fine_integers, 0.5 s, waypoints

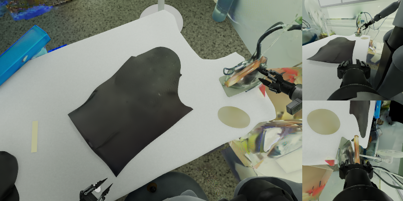R 347 -653 126, 81 12 -58, 56 18 81, 57. L 236 142 102, 30 -81 -50, -94 -35 0, 29. Camera 159 -12 1159, 28 -14 -95, -45 -89 0
34708,-65286,12562,14393,18437,8725,5696,23603,14203,10200,18997,-13238,11019,2898

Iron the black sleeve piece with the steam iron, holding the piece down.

33326,-65523,14036,14353,18417,8759,5712,23639,14205,10206,19044,-13160,11014,3030
